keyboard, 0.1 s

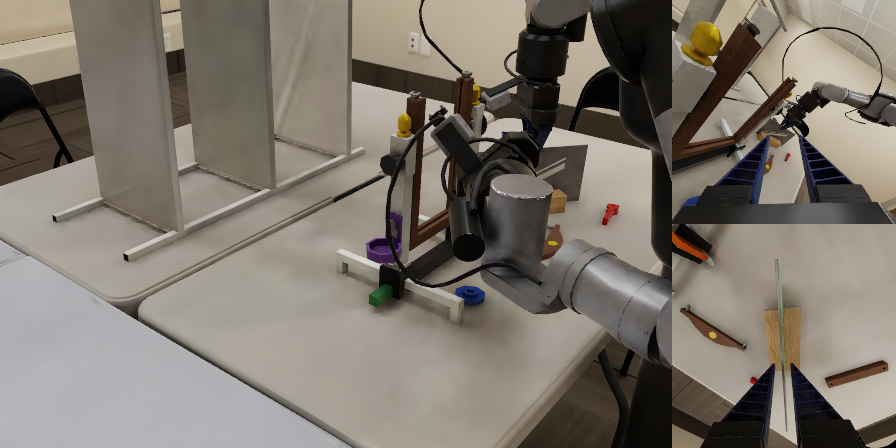R 373 523 1331, -5 100 -1, -17 0 99, 24. L 224 382 1003, 7 -4 100, 70 -71 -7, 45. Camera 640, 0 45 89, 100 0 0

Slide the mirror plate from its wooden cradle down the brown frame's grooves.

R> f1 x1
